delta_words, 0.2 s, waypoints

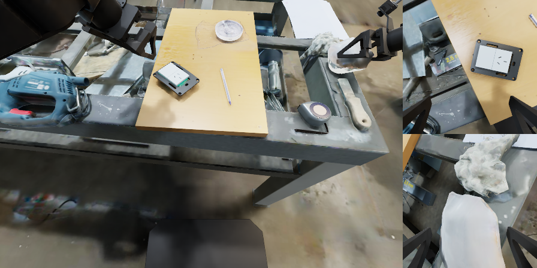R 462 360 489, -48 77 42, 87 35 35, 98. L -152 252 374, 16 92 36, 87 5 -49, 99. Base. Camera 389, 0 87 50, 100 0 0

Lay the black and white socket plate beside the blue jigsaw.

R left 1 up 4 near 2 tipaway 0 open 1 L right 8 down 5 away 1 tipnear 1 cw 11 tipleft 2 B500500500
